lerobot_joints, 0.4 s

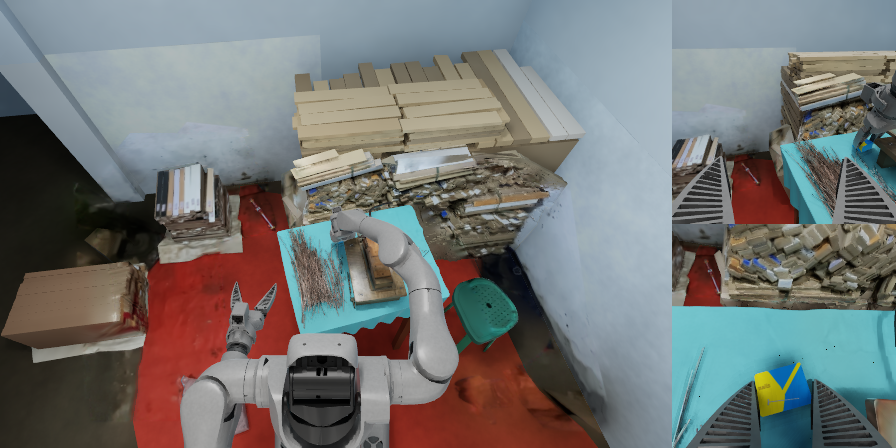R joints 38 -3 -131 -49 143 -31 -31, 681 -48 40, 41 -2 -91, 22 -97 13, 57. L joints 127 -1 -8 -164 -6 16 -5, 348 248 254, 94 -2 -33, -3 -100 -1, 119. Camera -130 -29 1353, 55 1 -83, 1 -100 0
{"right_j1.pos": 38.0, "right_j2.pos": -2.6, "right_j3.pos": -131.0, "right_j4.pos": -49.3, "right_j5.pos": 143.1, "right_j6.pos": -30.9, "right_j7.pos": -31.0, "right_grip.pos": 48, "left_j1.pos": 127.1, "left_j2.pos": -0.5, "left_j3.pos": -8.2, "left_j4.pos": -163.6, "left_j5.pos": -5.7, "left_j6.pos": 15.9, "left_j7.pos": -4.7, "left_grip.pos": 99}

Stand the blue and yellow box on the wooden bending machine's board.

{"right_j1.pos": 46.8, "right_j2.pos": -8.8, "right_j3.pos": -126.0, "right_j4.pos": -60.5, "right_j5.pos": 145.6, "right_j6.pos": -33.3, "right_j7.pos": -37.7, "right_grip.pos": 40, "left_j1.pos": 127.1, "left_j2.pos": -0.5, "left_j3.pos": -8.2, "left_j4.pos": -163.6, "left_j5.pos": -5.7, "left_j6.pos": 15.9, "left_j7.pos": -4.7, "left_grip.pos": 99}
